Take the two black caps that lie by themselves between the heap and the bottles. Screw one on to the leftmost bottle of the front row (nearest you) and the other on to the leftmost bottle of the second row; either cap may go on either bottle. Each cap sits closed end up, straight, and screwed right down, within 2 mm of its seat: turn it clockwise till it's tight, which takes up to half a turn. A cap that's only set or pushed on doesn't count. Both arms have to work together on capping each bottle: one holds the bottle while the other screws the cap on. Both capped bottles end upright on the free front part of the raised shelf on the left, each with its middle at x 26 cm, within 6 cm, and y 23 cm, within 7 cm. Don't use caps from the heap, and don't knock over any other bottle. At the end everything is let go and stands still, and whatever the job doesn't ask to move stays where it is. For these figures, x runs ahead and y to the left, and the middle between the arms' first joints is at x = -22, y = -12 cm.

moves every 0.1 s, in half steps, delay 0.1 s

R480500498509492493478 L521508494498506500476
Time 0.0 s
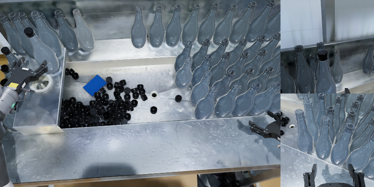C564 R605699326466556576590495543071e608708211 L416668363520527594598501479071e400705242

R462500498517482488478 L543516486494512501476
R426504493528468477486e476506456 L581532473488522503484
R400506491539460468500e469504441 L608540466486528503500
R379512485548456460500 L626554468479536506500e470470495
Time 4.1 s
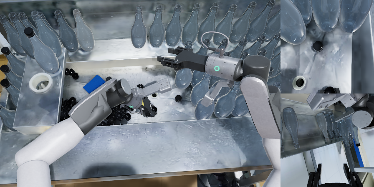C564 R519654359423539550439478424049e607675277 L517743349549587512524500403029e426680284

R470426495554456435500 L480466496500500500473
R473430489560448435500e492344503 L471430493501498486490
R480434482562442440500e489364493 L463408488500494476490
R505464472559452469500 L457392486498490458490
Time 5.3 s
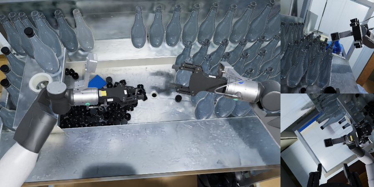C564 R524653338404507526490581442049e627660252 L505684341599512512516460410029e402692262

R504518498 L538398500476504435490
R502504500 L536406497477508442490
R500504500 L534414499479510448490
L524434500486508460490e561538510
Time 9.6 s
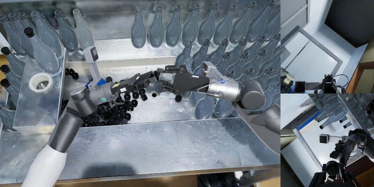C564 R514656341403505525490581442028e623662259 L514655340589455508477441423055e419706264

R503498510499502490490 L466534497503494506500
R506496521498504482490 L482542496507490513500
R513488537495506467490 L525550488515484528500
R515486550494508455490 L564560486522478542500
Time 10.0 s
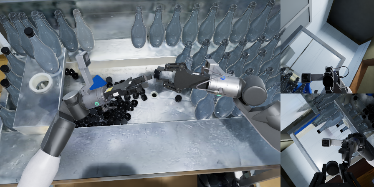C564 R515658344405517526498580440028e622660262 L510663340592462512486443419055e415706261

R517480556493510449490 L593568477529476553500
R515486556489512445490 L607578476532474561500
R507492549489512449490e444418557 L611584470530474561500
R502500540488512453490e444402541 L611586468529472557500
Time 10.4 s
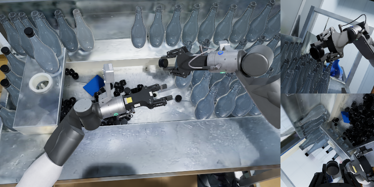C564 R519659355421554530522570432028e614651273 L528680338596498528525463411055e415706260

R505502529491510463490 L599590469525466538500e561544492
R504496520494508475490 L587590470524460522500e575564469
R503500512495504487490 L567580472513468511500
R500498504 L551556473508480505500
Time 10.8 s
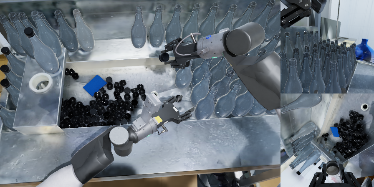C564 R521660360438572530532559425028e606638278 L545698335582515556557490418055e425713259

Re499478492 L523526490504488502500
Re501480492 L511514491
hold
hold
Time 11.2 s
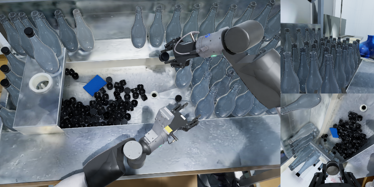C564 R521660361439573530532558425028e605635278 L550703333577515562563493423055e431717256

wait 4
L515502509500498500500
L530504519500494500500
L553508533502490500500
L570510543500488500500
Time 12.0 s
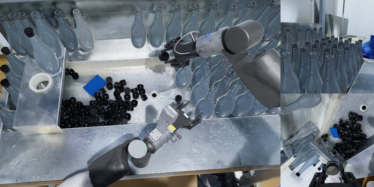C564 R521660361439573530532558425028e605635278 L554704336575515564566493425055e436717258

L568512545500494502500
L558508542500498500500
L537506534
L526504521e517480528
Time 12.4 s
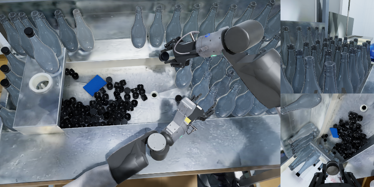C564 R521660361439573530532558425028e605635278 L566706345572515568569493428055e449716263

L518502518e508478527
L517500516
L509500509
L504500502
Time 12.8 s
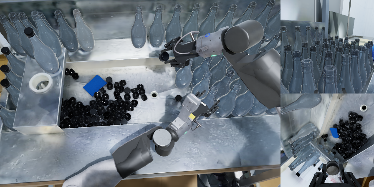C564 R521660361439573530532558425028e605635278 L569707348572515568569493428055e452713266

hold
hold
hold
L502500498500500500460
L500500498500500500460
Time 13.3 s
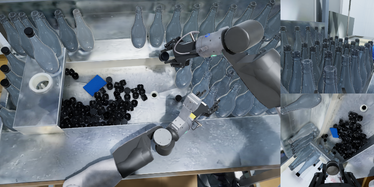C564 R521660361439573530532558425028e605635278 L570707348572515568569493428050e452713267

L500500500500500500460
L500500500500500500464
L500500500500500500464
L500500500500500500464
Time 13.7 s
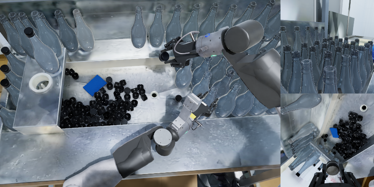C564 R521660361439573530532558425028e605635278 L570707348572515568569493428037e452712267

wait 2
L498482500
L496464500
L488438501504500500490
Re499474488 L480414500506500499490e479476528
R501506484505500492490e506464474 L454432494510502499490e448480519
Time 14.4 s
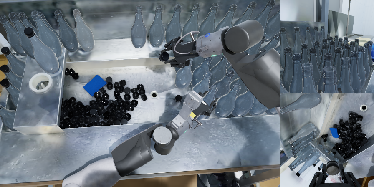C564 R520660360439573530532558425028e605634277 L568702347572518567569494428037e450711268

R509510471512502481490 L433460486514506503490
R510518437513498467490 L407492481515508507490
R512526413514494457490 L391494480519510510490
R510530394508490453490e499432446 L383498483527512515490
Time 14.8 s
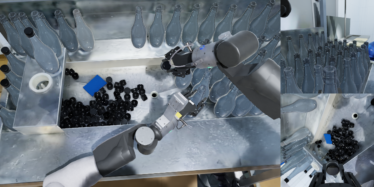C564 R522664352452581535543556429028e607627272 L554698344575515565565503424037e434708268

R515534387503488448490 L383500485531514515490
R512530411500490458490 L391498488533514517490
R504528436499490472490 L398498490535514517490
R501532472497496486490e479464484 L424494493527512513490
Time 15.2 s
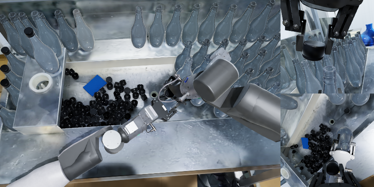C564 R525671333477591533563540434028e605616264 L531700341580512559555526420037e410702261

R496532496e479470488 L444494497517506508490
R502518504 L474486498512504501490e482496482
R500506500 L492486499506502499490e497504492
L500486500
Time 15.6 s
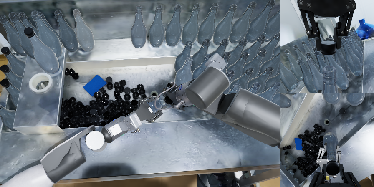C564 R525676331480593532565537434028e602612262 L522701340582511556549537421037e401697256

L502484502
L502484502
L502484502
L500484502
L500484500
L500488500
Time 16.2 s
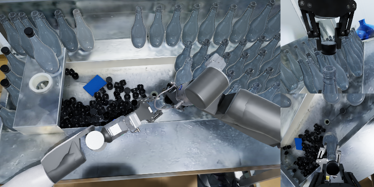C564 R525676331480593532565537434028e602612262 L522701340582511556549537421037e402698256

L502488500
L500488500
L500488500
L500488500
L500488500
L500490500
L500492500
L500494500
